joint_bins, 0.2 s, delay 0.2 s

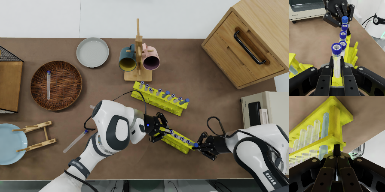R joints 1 -16 0 -150 42 111 50, 342 -224 104, -22 62 -75, -94 -33 1, 0. L joints -11 13 -26 -119 -68 124 120, 424 -92 153, -25 -80 -54, -95 30 0, 15. Camera 464 36 897, 16 -3 -99, -1 -100 2

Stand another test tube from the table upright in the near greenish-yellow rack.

128 128 128 128 128 128 128 0 128 130 128 127 127 129 131 0
